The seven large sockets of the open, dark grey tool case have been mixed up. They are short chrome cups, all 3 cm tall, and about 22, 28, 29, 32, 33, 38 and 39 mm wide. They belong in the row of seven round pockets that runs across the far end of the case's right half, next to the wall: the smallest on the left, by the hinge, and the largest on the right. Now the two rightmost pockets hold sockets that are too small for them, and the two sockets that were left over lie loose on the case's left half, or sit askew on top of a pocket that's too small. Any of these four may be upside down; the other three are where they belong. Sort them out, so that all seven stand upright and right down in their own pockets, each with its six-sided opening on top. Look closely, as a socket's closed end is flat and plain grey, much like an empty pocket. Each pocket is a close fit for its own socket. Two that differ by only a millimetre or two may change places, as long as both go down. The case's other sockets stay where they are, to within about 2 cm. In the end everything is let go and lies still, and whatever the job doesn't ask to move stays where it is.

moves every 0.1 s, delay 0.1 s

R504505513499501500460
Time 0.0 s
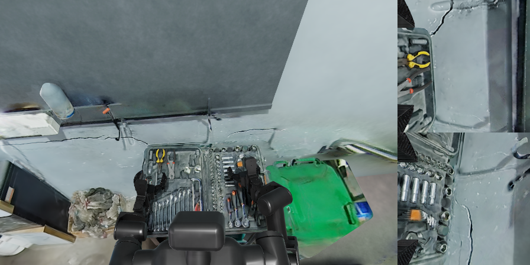C556 R548791392485558580598499520106e578782278 L436793386511529595599501488105e427783242

R509510527497502500460
R511510532497502500460
R511509532497502499460e514488528
R511511533497502499468e516486528
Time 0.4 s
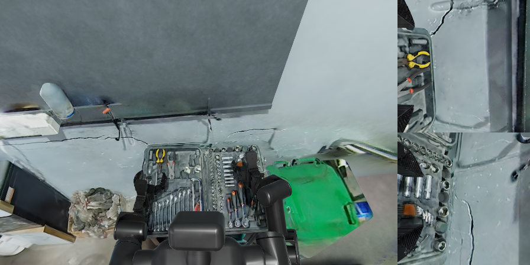C556 R551795402486562578598500518066e579780285 L436793386511529595599501488105e427783242

R512511532497502499479
R510512531497502500489
R510512532497502500500
R511511531497502499500
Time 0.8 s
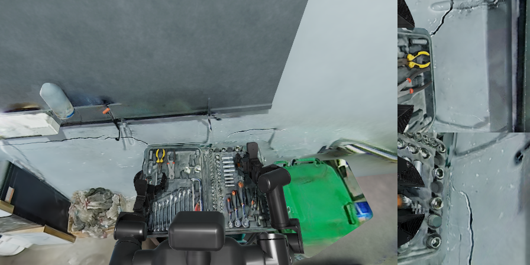C556 R556800414489565575599500515040e583776296 L436793386511529595599501488105e427783242

R510511531497502499500e505484526
R511513532497502499500e504483526
R512514530497502499500
R509513527497502500500
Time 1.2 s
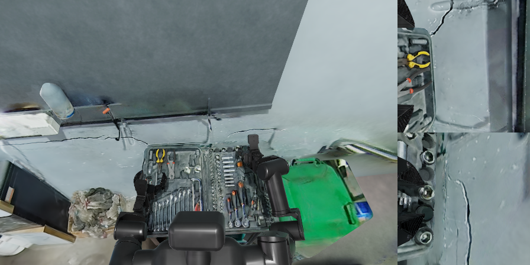C556 R560806427491569572599500512039e584770306 L436793386511529595599501488105e427783242

R508512523498502500500
R506510520498502499500
R503509516
R501505511
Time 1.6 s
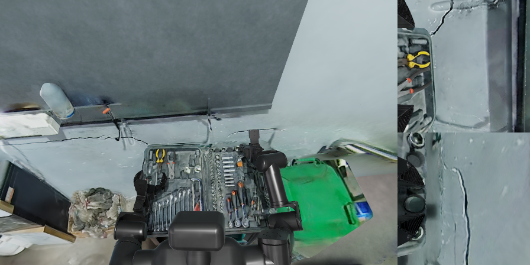C556 R564811435493571570600500509039e582766313 L436793386511529595599501488105e427783242

R502506507499501500500
R501507506498501500500
R500505506
R500505506499501500500
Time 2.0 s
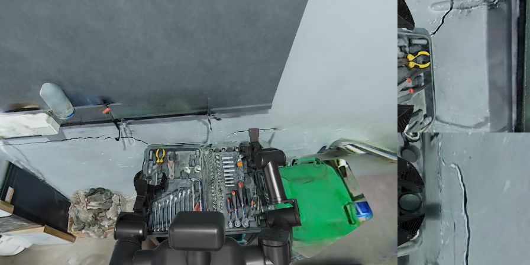C556 R565814438494572569600500508039e581764316 L436793386511529595599501488105e427783242

R500506505
R499505505499501500500
R500505505
R499502504
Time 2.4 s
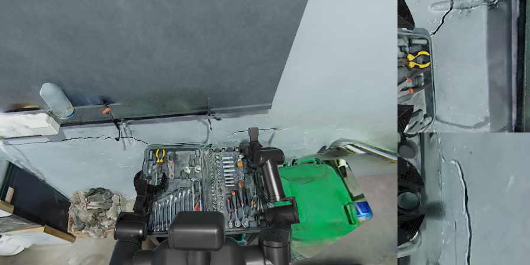C556 R566817440495574568600500507039e580763318 L436793386511529595599501488105e427783242

R499500501
hold
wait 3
R500504501
R500508501
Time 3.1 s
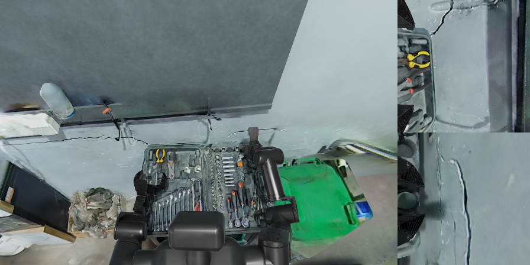C556 R565817440495573568600500507039e579763319 L436793386511529595599501488105e427783242

R500510499499500500500
R499508499
R499507500
R499507500
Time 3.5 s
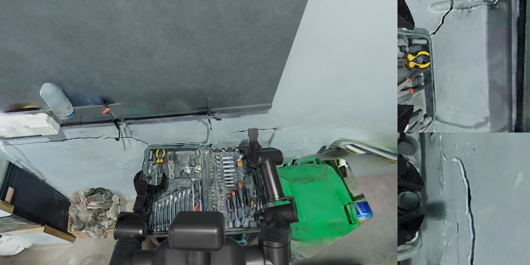C556 R566820440495574567600500506039e579763319 L436793386511529595599501488105e427783242

R500508500
R500506499499500500480
R500504499499500500480
R499500500500500500485
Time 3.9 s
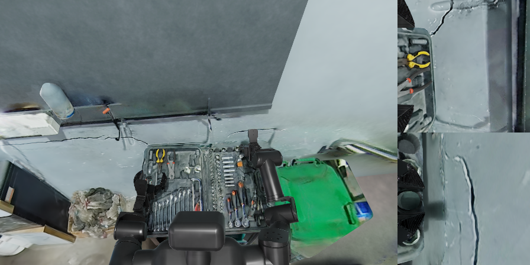C556 R566822440495574567600501506032e578763319 L436793386511529595599501488105e427783242

R499500500500500500491
R500500500500500500491
R500500500500500500492
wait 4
R500498500 L510499503498503504460
R500496500 L520498506497507509460
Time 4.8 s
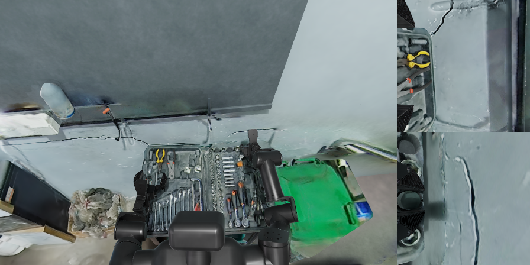C556 R565823440495574567600501506029e578763319 L437793386512530595599502487104e425783243

R500493500 L526494508498509510460e470499521
R500491501 L526495508497508510460e470498525
R501489502 L526495507497509510475
R501489502 L527493508498510510486
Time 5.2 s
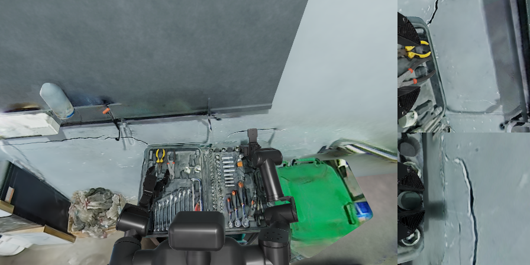C556 R565821440495575566600500507029e578763319 L446793388517537591596515476057e417782251

R501487502 L525495508498509510494
R501487501 L526495508498509510500
R502481501 L527495507498510509500
R503477501 L526494507498510509500
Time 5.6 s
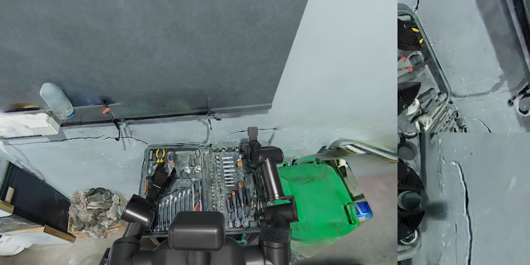C556 R564817440495575566600501507029e579762319 L456792391523543587589527463047e411781263

R499478500505499506490 L525495507498510510500
R494483496509497512490 L525495508498510510500
R489489485508497514490 L523496508499510509500
R482488479507497513490 L522496508499510508500
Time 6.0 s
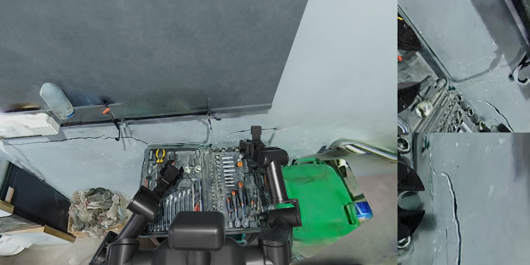C556 R561809439485568572599511510029e582765315 L467790393529549582578537450047e407779277

R486490485505498509490 L514498505499506506500
R486491485505498509490 L514497505500506506500
R479486482507496512490 L518499505499508507500
R483491484505497509490 L513498505499506505500
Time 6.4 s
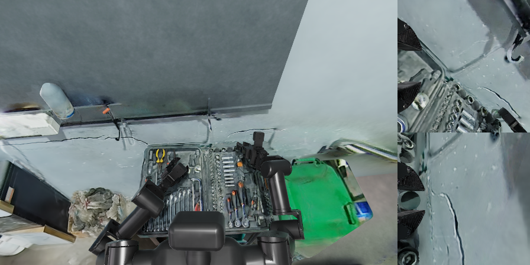C556 R554803432472558577595525516029e584771305 L475790395534553578569543441047e405775287

R484492483504497509490 L513497505500506505500
R477486481506496512490 L517499505499508507500
R482491484504497509490 L514498505499507506500
R482493483504497509490 L513497506500507506500
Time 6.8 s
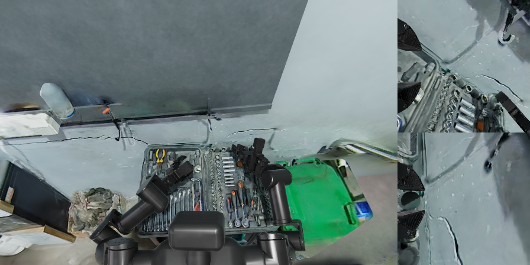C556 R545799425460547579590537523029e584775295 L481789396537557573559547434047e405771296

R477486482506496512490 L516499505500508507500
R481492484504497510490 L513498504500506505500
R482493484504496510490 L514497505500507505500
R477488481505495512490 L519498505500509506500
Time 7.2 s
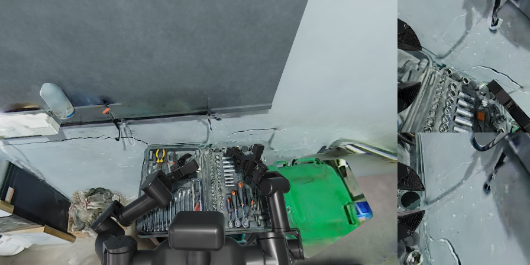C556 R537795419450535579583547531029e582779288 L487788397540560569548551428047e405766304

R482492484503497509490 L515497505501507505500
R481493484503496510490 L515497505500507505500
R477489483505495512490 L518497505500509505500
R481494486503496509490 L515496505501507504500
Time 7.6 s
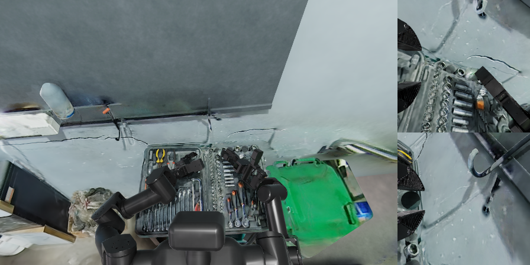C556 R528791413441522577572557540029e580781282 L494788399543563564536553423047e406760311

R483496488503496508490 L512498503500506504500
R484493490503496508490 L514498502500506504500
R484498490502496507490e502500494 L512497504501506503500
R487497492502497506490e504499496 L510498503500505502500
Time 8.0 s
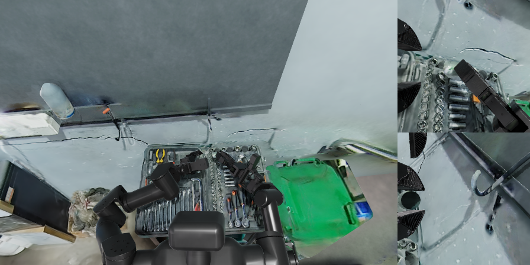C556 R521788408434510575563562547029e577782278 L500787399546565560525555421047e407756316

R492500494501498503490 L505499502500502502500
R493500496501498504490 L507498501501503502500
R494499497502497505490 L508499501500504502500
R493501498502497506490 L507498502500504502500
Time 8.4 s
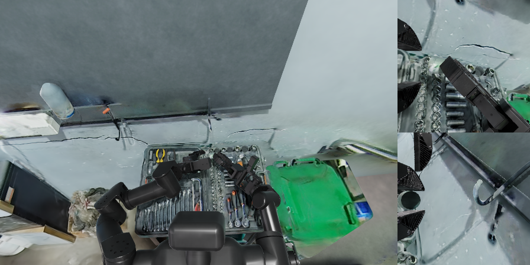C556 R517788406431504572557565550029e578782277 L503787400547567558520556420047e408753319

R494500499502497505490 L507498502501504502500
R494500499501497505490e505498504 L508499501501504502500
R495499499502498505490e506498504 L508499501500504502500
R497501499 L505499501
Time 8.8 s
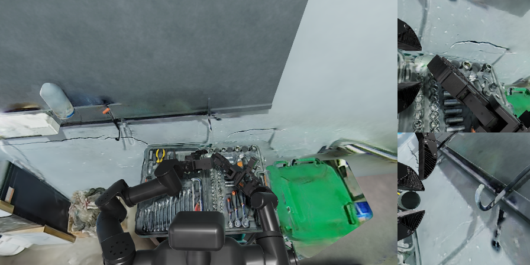C556 R515788406428497569549568554029e577782278 L506786400548568555514557419047e409751321

L501499501
R500498500
R501498501
R501498501
hold
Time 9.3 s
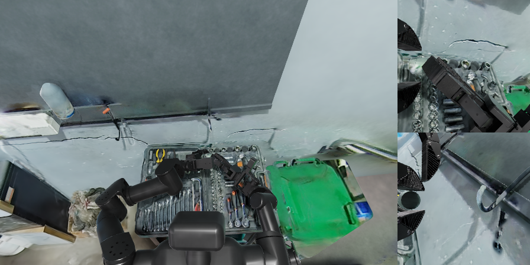C556 R514788405428495569548568555029e578782278 L506786400549568555512557419047e409750322

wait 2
L503504505
L505509509501501501500
L504508507
L503507506
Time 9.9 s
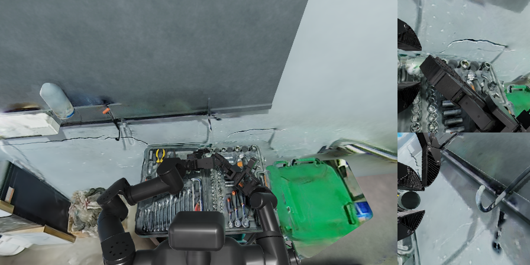C556 R514788406428495569548568555029e578782278 L508788402549568555511557419047e410751322

L504505506
L504506506
L504506505
L504506504
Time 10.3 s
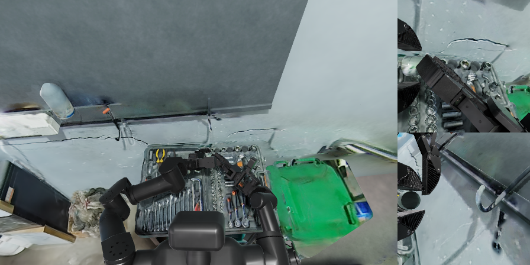C556 R514788406428495569548568555029e578782278 L509790404549568555511558419047e412751323

L503506504
L503506504
L502504503
L501502501500500500472
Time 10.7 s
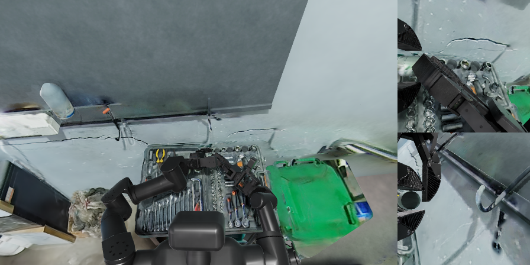C556 R514788406428495569548568555029e578782278 L511792406549568555511558419047e414752323

L500501500500500500472
L500501500500500500479
L500501500500500500489
L500501500500500500489
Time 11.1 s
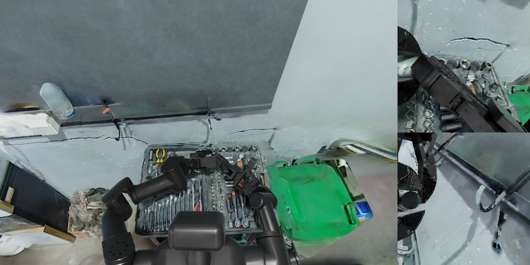C556 R514788406428495569548568555029e578782278 L511792406549568555511558419031e414752323

L500501500500500500489
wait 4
R499500499500500500515
R499500499500500500515
R500500500500500500512
R500502500499500500505 L500498501
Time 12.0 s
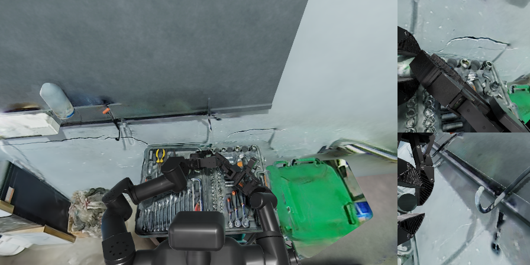C556 R514787406428495569548568556039e578782278 L511793406549568555511558419031e414752323

L500498501
L500498501
L500498501
hold
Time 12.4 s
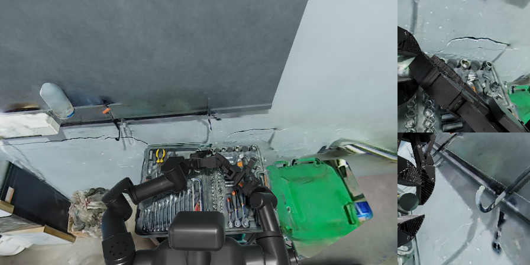C556 R514788405428495569548568555042e578782278 L511793406549568555511558419031e414752323

R505498499
R509495498
R513494497
R513495497
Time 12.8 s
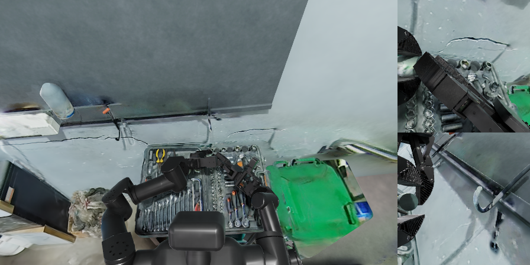C556 R516786405428495569548568555042e579782278 L511792406549568555511558419031e414752323

R512496498
R510496498
R508496498
R507497498
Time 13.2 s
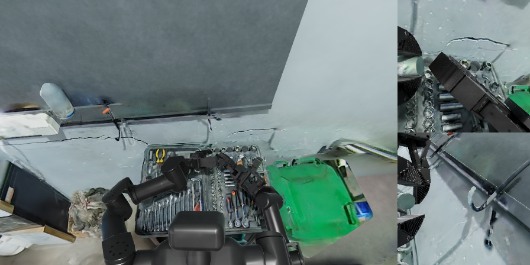C556 R520784404428495569548568555042e582781277 L511792406549568555511558419031e414752323

R507497498
R507497498
R506497498
R503499499 L500500500489485487490
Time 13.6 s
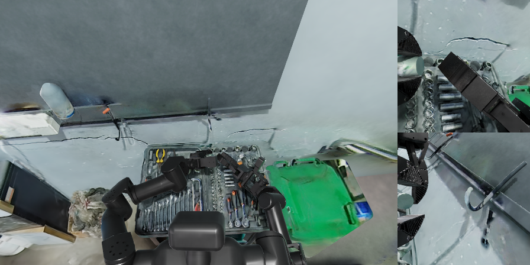C556 R523783404428495569548568555042e584780276 L511792406549568555511558419031e416753323

L500500500478469475490
L502501498475464469490
L502501498475464468490
L499504498473464468490
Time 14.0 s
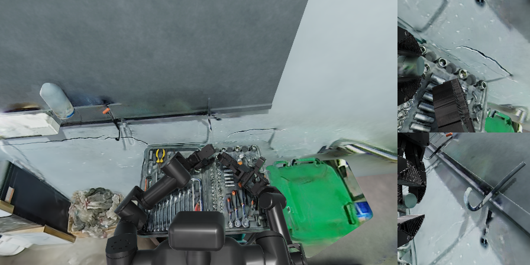C556 R523783403428495569548568555042e584780276 L511792406548568556558523422031e429764318

L500503498473464468490
L497502500474463469490
L495500501470457465490
L494501498463450459490
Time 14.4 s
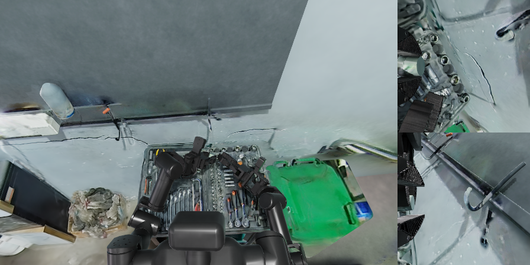C556 R523783404428495569548568555042e584780276 L513792406550566556584480449031e441771312

R499502499 L490503497457445454490e497519474
R498502498 L489509493453445452490e499520470
L491518488454449454490e502519470
L494520487457453458490e504515475
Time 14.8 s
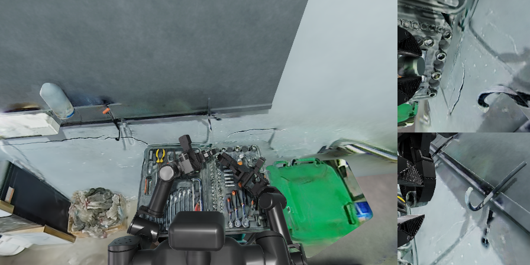C556 R523783403427496569548568555042e584780276 L512788409549564560572432513031e441775306

R501498501 L500514488462455460490e505510483
R501498501 L503509490464456461490e506504492
L503507491465455461490
L504506491476470473490
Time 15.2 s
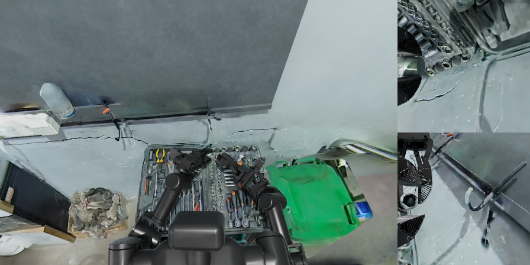C556 R523783403427496569548568555042e584780276 L510791408548567557516430569031e442778301

L506503492487484485490
L506499496497497497490e498498503
L503497499e496498503
L501497500
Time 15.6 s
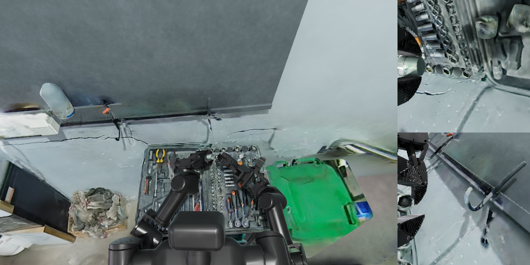C556 R523783403428496569548568555042e584780276 L511793406548568555488442581031e443778301

L502499499
L502499499
hold
hold
hold
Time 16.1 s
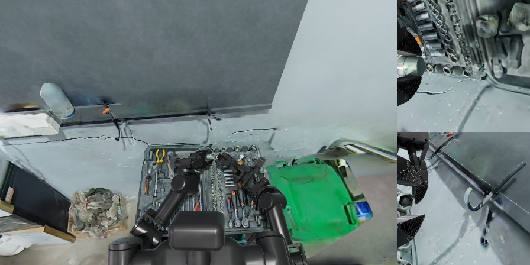C556 R523783403428496569548568555042e584780276 L511792406548568555489442581031e443778302

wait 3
R493504502
R487508503501501500500
R483509503
R485508502500501501500
R489505502
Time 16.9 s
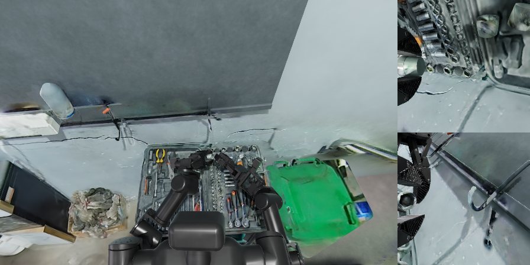C556 R519785405429495570549568555042e581781277 L511792406548568555489442581031e443778302

R491506500
R492505501
R492505501
R491504501
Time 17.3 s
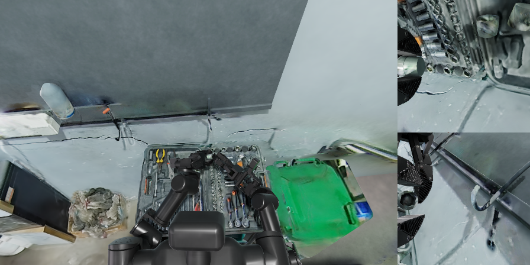C556 R516787405429494570549568555042e579782277 L511792406548568555489442581031e443778302

R492504501e502499503
R495503500500500500477e504498502
R498503499500500499477
R499502499499500500483
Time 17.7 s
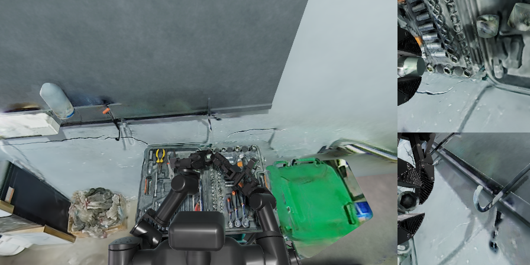C556 R514787406429494571549568555034e579782278 L511792406548568555489442581031e443778302

R498502498500499500489
R498501498500499500489
R498501499500499500489
R498501499
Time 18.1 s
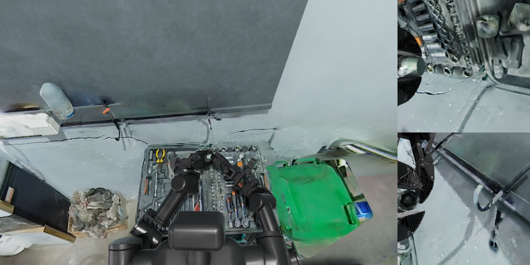C556 R514788406429494570549568555031e579782278 L511792406548568555489442581031e443778302

R498501499
R499501499
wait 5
L500500500500500500518
L500500500500500500518
L500500500500500500515
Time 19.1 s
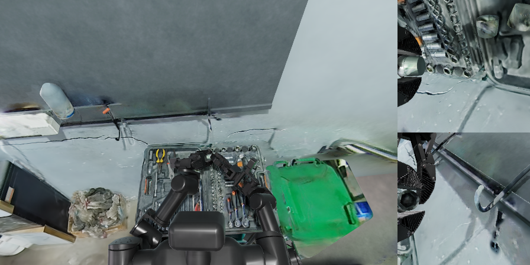C556 R514788406428494570548568555031e579782278 L511793406548568555489442581037e443778302

R504498503 L500500500500500500506
R504498502
R502499502
R501499501
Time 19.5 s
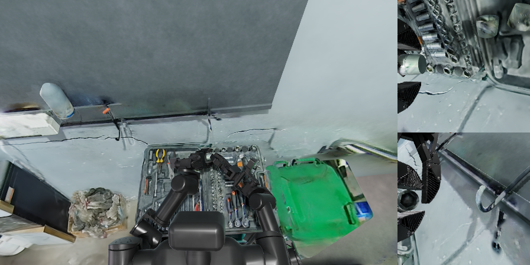C556 R514788406429494570548568555031e579782278 L511793406548568555489442581047e443778302

hold
R501500501 L498496497
R502501502 L495493495
R503504504 L490488490e480498503
R505506506 L486486486e473497504
